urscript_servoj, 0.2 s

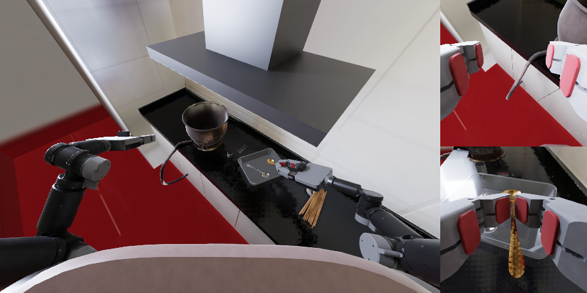R joints -79 79 -79 38 -89 49 -115, 577 -337 98, 67 55 -51, 62 -79 -4, 11. L joints -101 -87 115 -119 14 83 -23, 620 424 287, 75 2 -66, -1 -100 -4, 104. Torso joints 280. Base. Camera 79 -1 866, 64 1 -77, 1 -100 -1
servoj([-1.3718, 1.3796, -1.3752, 0.6599, -1.5550, 0.8516, -2.0105]) # right
rq_move(228) # right
servoj([-1.7641, -1.5271, 2.0094, -2.0711, 0.2502, 1.4572, -0.4074]) # left
rq_move(4) # left
set_torso([0.280])
set_base([0.000, 0.000, 0.0000])

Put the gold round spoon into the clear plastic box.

servoj([-1.3224, 1.3853, -1.5300, 0.6415, -1.4964, 0.7546, -1.9813]) # right
rq_move(229) # right
rq_move(1) # left
set_base([0.000, 0.000, 0.0011])
